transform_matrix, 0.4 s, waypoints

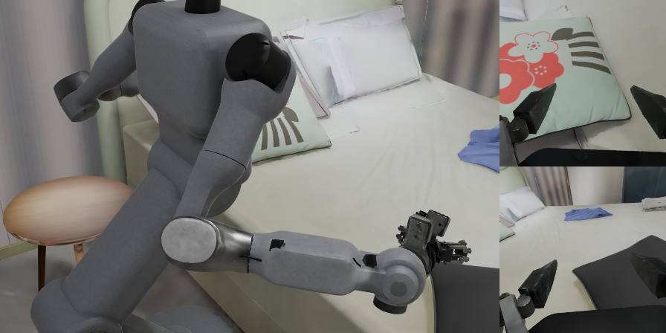R 300 -448 279, 88 39 -26, 40 -92 -2, 88. L 404 483 245, 71 8 -70, -40 -78 -48, 88. Camera -640 -1130 999, 49 74 -46, 83 -56 0
right matrix: 0.248 0.400 0.883 0.300 0.085 -0.916 0.391 -0.448 0.965 -0.022 -0.261 0.279; gripper: 0.088
left matrix: 0.586 -0.397 0.707 0.404 -0.621 -0.780 0.077 0.483 0.521 -0.484 -0.703 0.245; gripper: 0.088

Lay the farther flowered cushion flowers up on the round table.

left matrix: 0.500 -0.485 0.717 0.382 -0.845 -0.455 0.282 0.508 0.190 -0.747 -0.637 0.227
